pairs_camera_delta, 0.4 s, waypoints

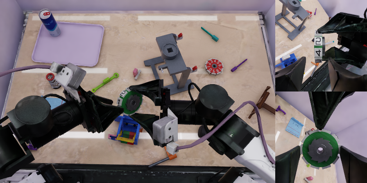R -10 30 594, -100 -3 9, -2 -90 -44, 75. L -62 33 574, 75 -45 48, 64 33 -69, 43. Camera 907, -2 -37 -93

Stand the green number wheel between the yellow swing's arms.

R: position x=+0 y=+0 z=+1 rotation rx=-0.3 ry=-0.3 rz=-0.2 grip=-41 | L: position x=+1 y=-4 z=-7 rotation rx=+0.5 ry=+0.9 rz=-0.6 grip=-1
